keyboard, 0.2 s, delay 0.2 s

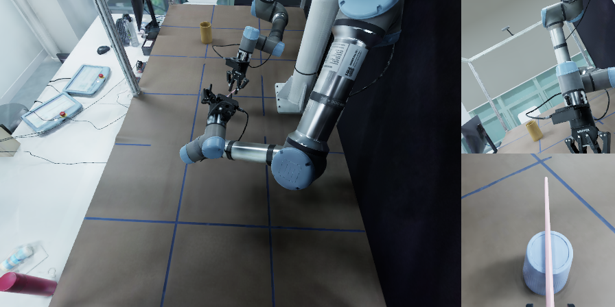R 19 891 1037, -29 88 -37, -79 0 61, 36. L -38 666 778, 6 0 100, 88 47 -5, 88. Camera 1010, 0 82 57, 100 -1 0

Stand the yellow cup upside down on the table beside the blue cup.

R> a9 r13 w44 i3 L> x1
